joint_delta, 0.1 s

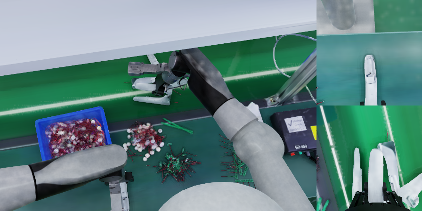R joints 70 1 -62 -27 -4 29 61, 603 -5 52, 18 34 -92, 97 -23 10, 27. L joints -104 43 127 -121 13 -13 -62, 271 165 72, -5 2 -100, 0 100 2, 35. Camera 117 62 1073, 37 -6 -93, -16 -99 0

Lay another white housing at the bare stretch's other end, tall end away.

R501502499499499501502473 L500500500500500500500499
